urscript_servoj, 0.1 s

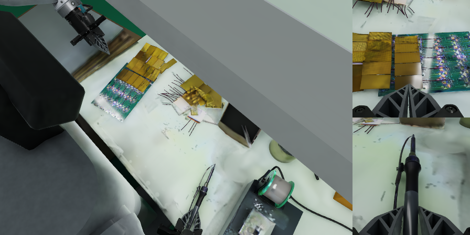R joints 13 96 -78 -123 -6 -17 28, 128 -170 20, 80 29 -52, 34 -94 1, 14. L joints 157 -6 -129 -82 -40 -21 -70, 279 399 99, 12 -65 -75, -98 -19 0, 0. Camera 72 -155 706, 30 31 -90, 71 -70 0
servoj([0.2260, 1.6808, -1.3591, -2.1492, -0.1032, -0.2945, 0.4926]) # right
rq_move(212) # right
servoj([2.7431, -0.0969, -2.2505, -1.4248, -0.6903, -0.3589, -1.2168]) # left
rq_move(255) # left

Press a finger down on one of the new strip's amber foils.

servoj([0.1375, 1.5976, -1.2406, -2.3086, -0.0606, -0.2655, 0.5721]) # right
rq_move(255) # right
